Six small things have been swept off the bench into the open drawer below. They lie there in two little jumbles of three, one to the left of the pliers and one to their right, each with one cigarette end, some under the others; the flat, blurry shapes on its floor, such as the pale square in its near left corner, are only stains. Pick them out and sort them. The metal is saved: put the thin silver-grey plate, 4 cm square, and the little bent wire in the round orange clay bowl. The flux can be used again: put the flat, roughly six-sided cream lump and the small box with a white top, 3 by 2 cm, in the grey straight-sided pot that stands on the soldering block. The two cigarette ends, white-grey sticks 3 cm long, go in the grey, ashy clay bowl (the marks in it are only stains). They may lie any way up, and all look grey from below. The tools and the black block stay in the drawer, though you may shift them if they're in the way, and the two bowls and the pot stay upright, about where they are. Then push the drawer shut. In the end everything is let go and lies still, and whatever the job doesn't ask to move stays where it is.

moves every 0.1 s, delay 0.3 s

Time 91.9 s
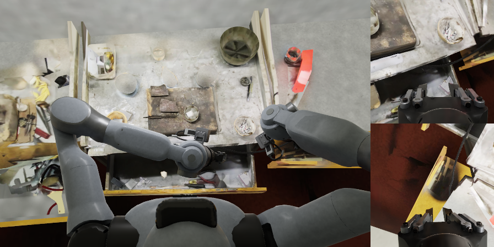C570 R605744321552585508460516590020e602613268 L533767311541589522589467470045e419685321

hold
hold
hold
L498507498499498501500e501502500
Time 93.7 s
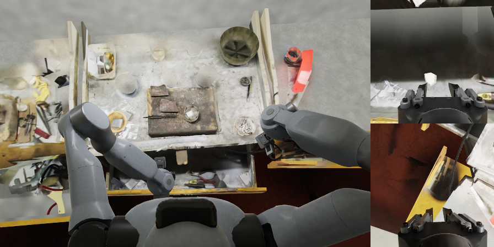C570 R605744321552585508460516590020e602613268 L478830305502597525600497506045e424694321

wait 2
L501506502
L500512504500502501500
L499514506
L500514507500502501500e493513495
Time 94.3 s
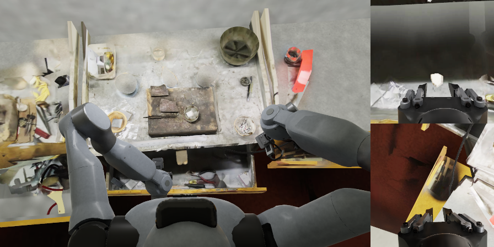C570 R605744321552585508460516590020e602613268 L476832305501597526600498506045e424695321

L499510505e491512494
L498510502
L499510502
L500511501
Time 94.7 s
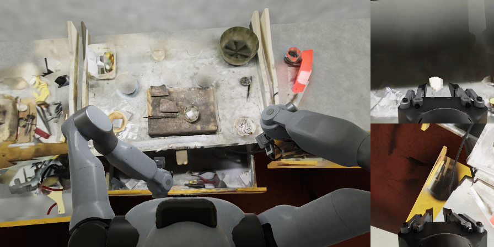C570 R605744321552585508460516590020e602613268 L476837308500597526600499502045e424699320

L501508501
L500507500
L500506501
L500505500
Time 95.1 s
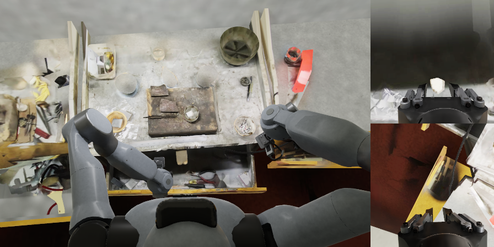C570 R605744321552585508460516590020e602613268 L476841308500597526600499503045e424702319

L500504500
L500503500
L500503500
L501502500499501500460
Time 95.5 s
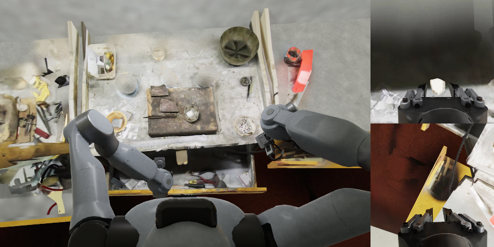C570 R605744321552585508460516590020e602613268 L476843309500597526600499503045e424703319

L501501499499501500460
L500500500500500500466
L500500501500500500472
L500500501500500500472
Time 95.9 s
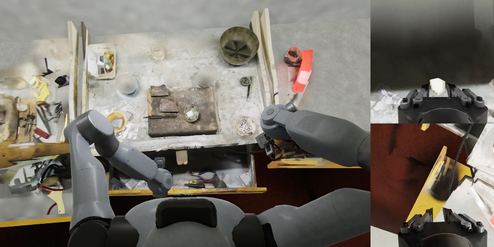C570 R605744321552585508460516590020e602613268 L476844308500597525600499503031e424704319

L500500500500500500472
L500494499
L500488499
L499485499
L498485499
L499489499
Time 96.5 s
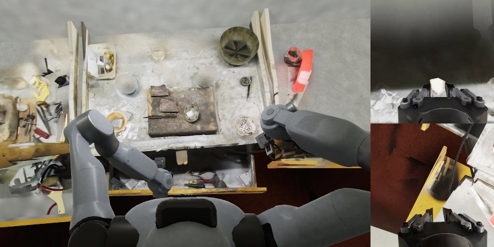C570 R605744321552585508460516590020e602613268 L476842308500597525600499502028e424703319

L499495501
L499498501
L498499501
L499499501
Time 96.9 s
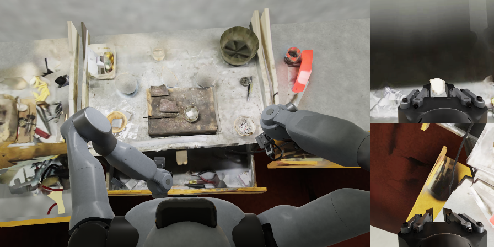C570 R605744321552585508460516590020e602613268 L476838307500597525600499502028e423699320

L499499501
L499499501
L499499501
L499499501
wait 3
L503496498499501500490e498498500
L513485493496502499490e494494499
L527469487492505497490e488488498
L538452484490508495490e482482497
L543436484490512494490e479479495
L542423487493517493490e476476494
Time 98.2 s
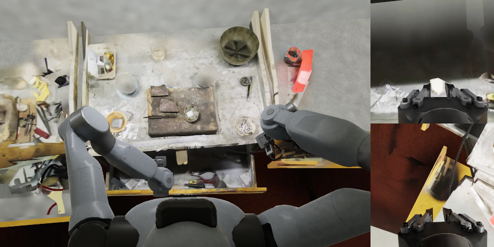C570 R605744321552585508460516590020e602613268 L479833305501598521600499500028e421697319

L537415493497521493490e475475492
L527415498502523495490e477477491
L519421503506523496490e479479490
L511432504508520497490e482482490
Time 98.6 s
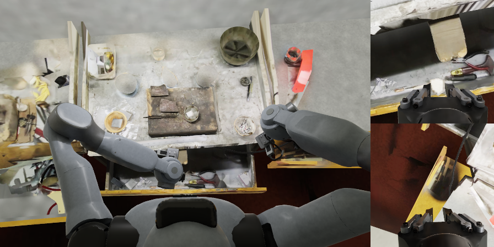C570 R605744321552585508460516590020e602613268 L493807298509599507598492480028e413689318

L505448506508516498490e485486492
L503469504506510498490e490492494
L502488502503504499490e496497497
L500498500
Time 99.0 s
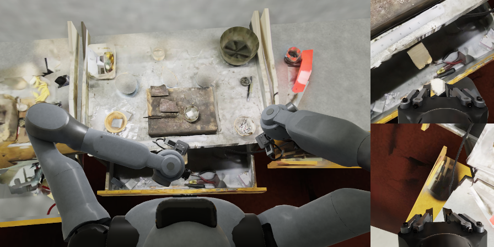C570 R605744321552585508460516590020e602613268 L499777299515598510587492451028e405682314

hold
hold
hold
L503500508e501501501
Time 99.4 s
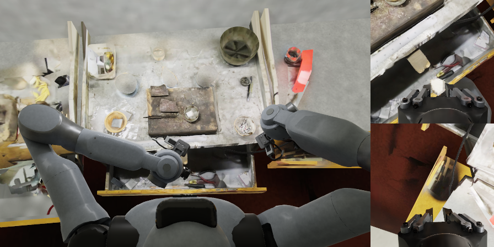C570 R605744321552585508460516590020e602613268 L499772300517598513584493446028e403680313

L508500528501497500490e504504502
L514499555502493500490e508508505
L516497576503490500490e511511506
L514493589503487499490e513513507
L510491591501486499490e514514507
L505491586500486498490e514515506
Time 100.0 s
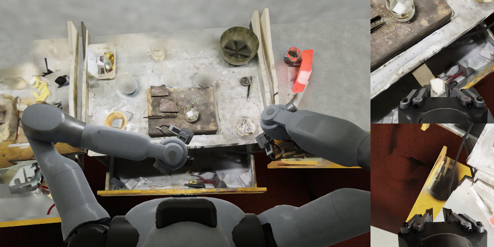C570 R605744321552585508460516590020e602613268 L503771315516597516586494450028e405682314

L501491573499487497490e512514505
L497494555498490498490e510511504
L498497534499494498490e507507503
L500500513499497499490e503504501
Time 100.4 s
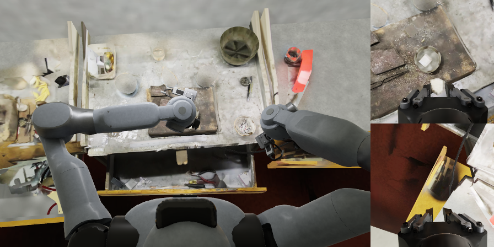C570 R605744321552585508460516590020e602613268 L508768349515597521594493465028e410687317

L501501502
L502501499
L501502499
L501502498
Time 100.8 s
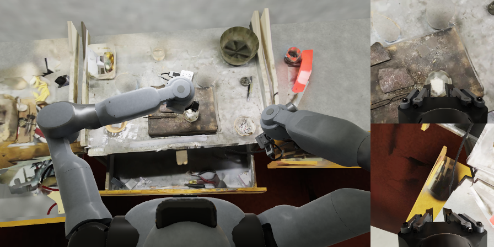C570 R605744321552585508460516590020e602613268 L507766361515597521596491473028e412689317

L501502498
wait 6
L501506500
L502512500
L502515501e504488503
L502514501e504481505
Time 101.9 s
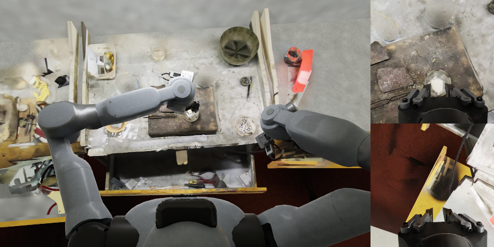C570 R605744321552585508460516590020e602613268 L508767361515597520596491473028e412689318

L498510504
L499510503
L500509502e504487503
L500508500e504484503
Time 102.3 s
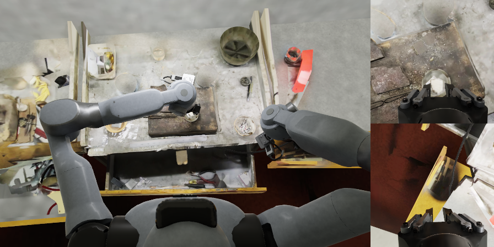C570 R605744321552585508460516590020e602613268 L509772360515597520596491473028e414686319

L497502503501500501514
L499500502501500500510
L500499502501500500508
hold
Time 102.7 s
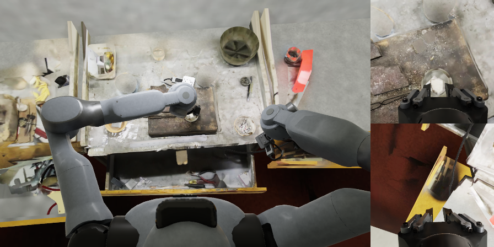C570 R605744321552585508460516590020e602613268 L509776360515597520596491473029e415683319

L500499502
L500499502
L499499502
L499493502
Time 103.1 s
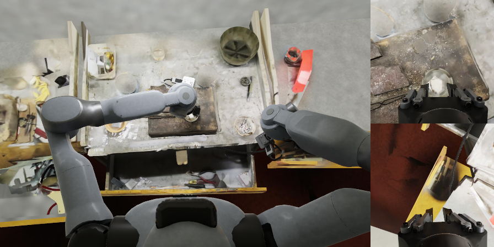C570 R605744321552585508460516590020e602613268 L509776360515597520596491472037e415683319

L499487502
L499483503
L499485503
L499486503500499500462
L499487502500500500463e499487500
L499491503501500500474e499490500
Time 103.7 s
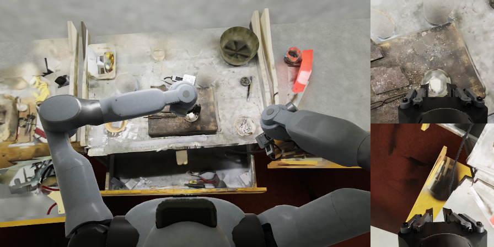C570 R605744321552585508460516590020e602613268 L509772360515597520596491472037e415681319

L499496502501500500494
hold
L498499501
L498499501
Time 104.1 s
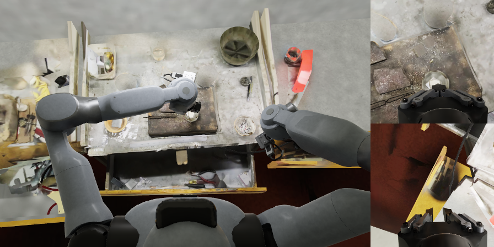C570 R605744321552585508460516590020e602613268 L509768361515597520596491473000e415678319

L498499502
L499499502
L499499502
L499499502
L499499502
L499499502
L499499502
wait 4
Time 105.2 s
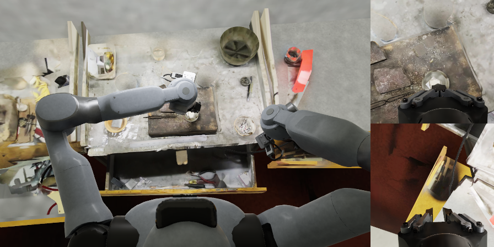C570 R605744321552585508460516590020e602613268 L509768361515597521596491473000e414677319

L495502497e496499498
L482505488499501502500e486497493
L466510474499503503500e474494486
L454513458498505504500e462491478
L448515442496506504500e456491471
L449514429494507503500e453491465
L453512419493507501500e453491459
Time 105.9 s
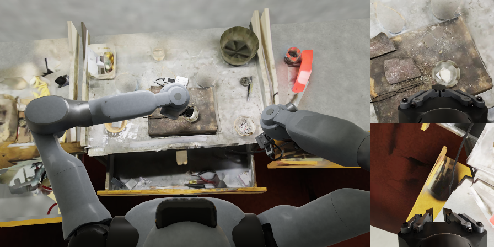C570 R605744321552585508460516590020e602613268 L499770355513597520595493471000e407676315

L462508414493506499500e457493456
L472504414492505498500e463495457
L483500422493505497500e471497462
L491497439495504497500e479498469
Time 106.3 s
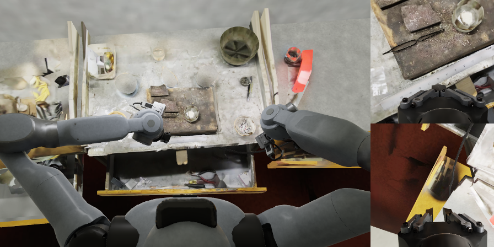C570 R605744321552585508460516590020e602613268 L477776328511599511593494464000e388672301

L497497461496502498500e488500481
L500498484e495500492
L500499495
hold
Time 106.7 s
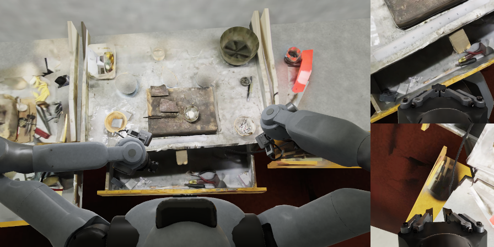C570 R605744321552585508460516590020e602613268 L470776301514599502591488460000e376671288

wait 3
L501503498e500501501
L503510494498498499500e503502505
L505521487495496499500e508502512
L505531481494493500500e513504520
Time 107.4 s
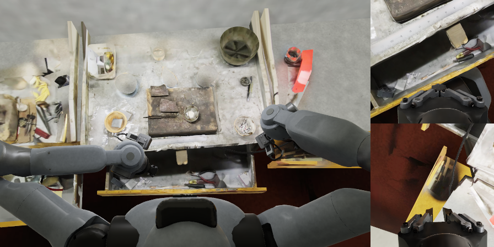C570 R605744321552585508460516590020e602613268 L470775299515599501591487460000e376671287

L504538476493491501500e517506525
L502545472493491501500e521507528
L497550472494491502500e525509530
L490552470496491504500e528512531
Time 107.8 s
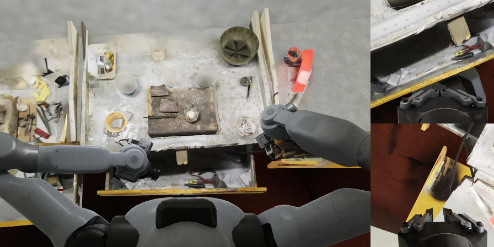C570 R605744321552585508460516590020e602613268 L472784294516599497594484469000e379672292

L484553473498491505500e530514530
L478552474500493505500e532515529
L472549480503495505500e534515527
L469543483505498505500e534516524
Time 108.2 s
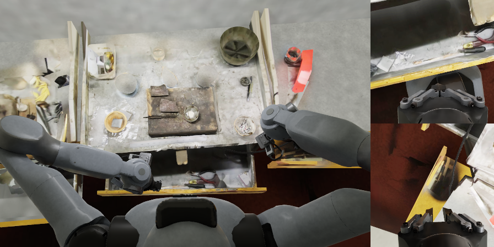C570 R605744321552585508460516590020e602613268 L470804284514599494598485485000e390676303

L468537488506500504500e533516521
L470530492507502503500e531515517
L473523497507503503500e528514514
L478517498506504502500e523512511
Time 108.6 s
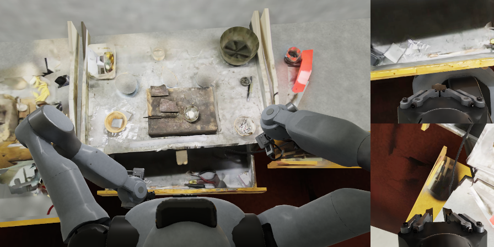C570 R605744321552585508460516590020e602613268 L460822278509600501599491491000e403682313

L485512501505504501500e518509507
L491507499502502500500e511505504
L497503499e505502502
hold
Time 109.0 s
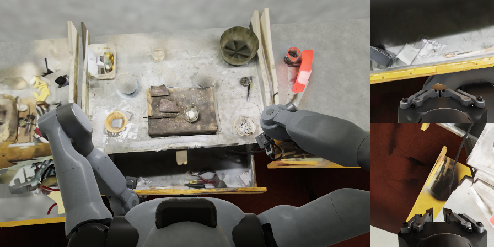C570 R605744321552585508460516590020e602613268 L451830278507599511599495488000e414687318

hold
hold
hold
hold
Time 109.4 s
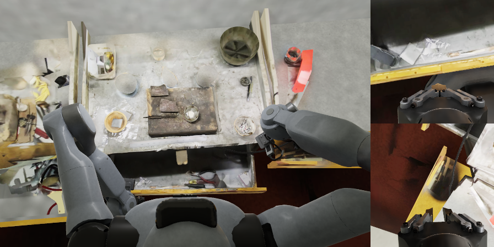C570 R605744321552585508460516590020e602613268 L449832278507599512599494486000e416688319

hold
L500500506502501501500
L500500512503501501500
L500500515503501500500e490498496
L500500517503501500500e485498494
L498500517503500501500
L500499518504501501500
L500499521505501500500
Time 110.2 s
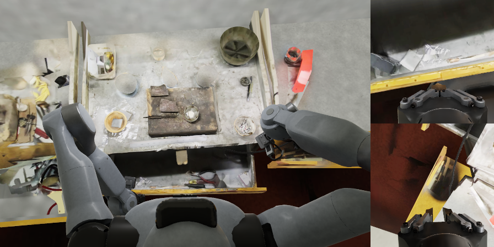C570 R605744321552585508460516590020e602613268 L449832282507599515599495485000e416688319

L500499523505500500500e486499493
L500499522505500501500e483500492
L500500522505500501500
L500500520504501500500
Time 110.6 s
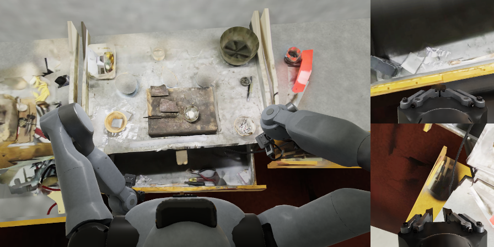C570 R605744321552585508460516590020e602613268 L449832286506598518599497483000e414687318

L500500520504501500500
L500499522505501500500e491499495
L500499521505501500500e489500494
L500499521505500500500
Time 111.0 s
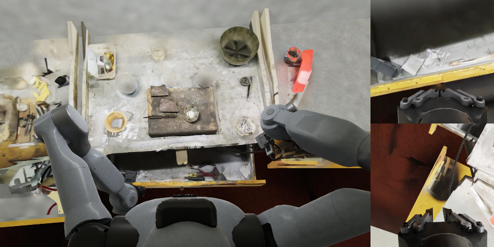C570 R605744321552585508460516590020e602613268 L449832292506597523598498482000e410687317

L500499519504500501500
L500499520504500501500
L500499523505501501500e493500496
L500499524505501501500e491501494
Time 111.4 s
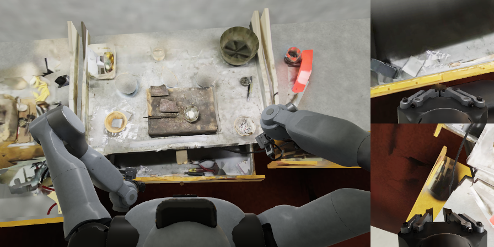C570 R605744321552585508460516590020e602613268 L449832297506596527598499481000e408687316

L500499523505500500500
L500499519504500500500
L500498518504500500500
L500498520505501500500
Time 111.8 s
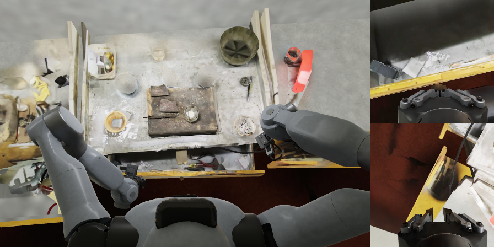C570 R605744321552585508460516590020e602613268 L449832304505595531598501480000e406687315

L500498523505501501500
L500498524505501501500e495501497
L500498523505500501500e492501495
L499498521505500500500
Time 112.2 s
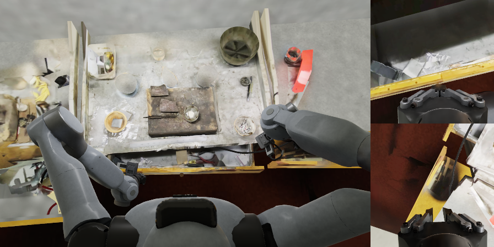C570 R605744321552585508460516590020e602613268 L449832308505594535598502479000e406688315

L500499518504501500500
L500499513
L500498513503500500500
L500498514503500500500
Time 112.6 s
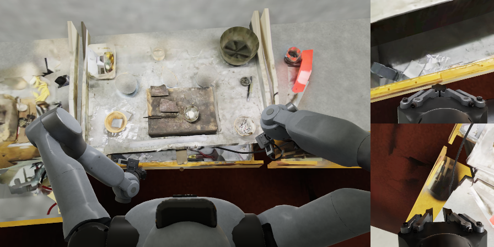C570 R605744321552585508460516590020e602613268 L449832315505592539597504478000e405688314

L500498516503500500500
L500498516504500500500
L500498515503501501500
L500498513503501501500e495501497
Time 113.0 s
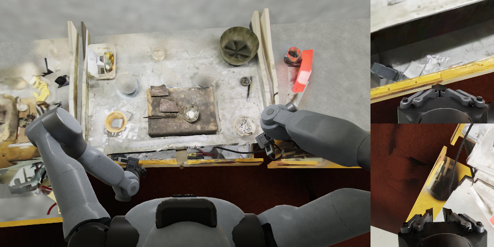C570 R605744321552585508460516590020e602613268 L449832317505591541597505478000e405688314

L500498512e494501496
L500498512
L500498511503500500500
L500498511
